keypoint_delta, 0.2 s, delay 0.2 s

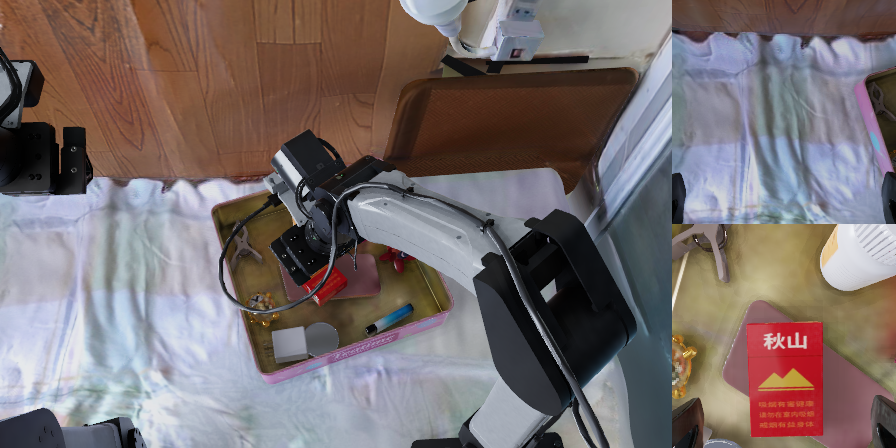R -31 722 403, -22 94 25, 77 1 64, 83. L -322 498 375, -5 88 47, 100 2 6, 98. Camera 823, 0 85 53, 100 0 0

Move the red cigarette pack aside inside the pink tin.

R500542500502499502495499498 L500500500
